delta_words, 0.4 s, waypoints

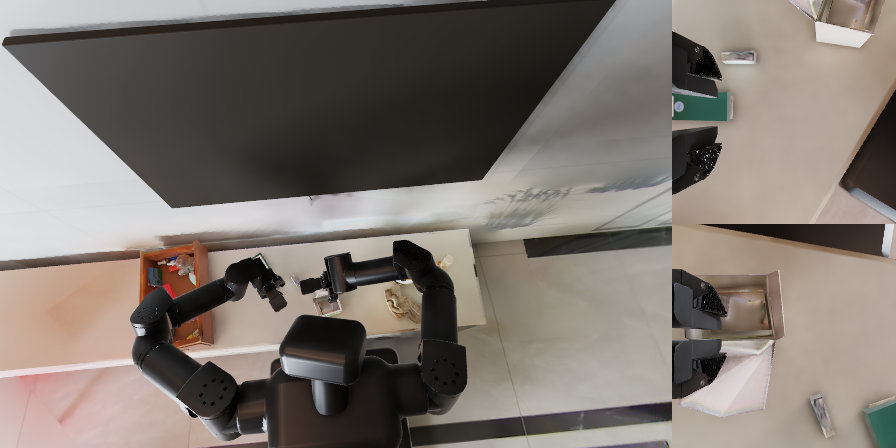R -40 1359 281, -13 99 -7, -26 3 97, 10. L -262 1308 290, 0 100 0, -82 0 -58, 30. Camera 1456, -1 92 40, 100 1 0

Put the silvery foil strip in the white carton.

R right 18 up 50 near 14 tipaway 0 open 18 L right 0 tipaway 0 close 1
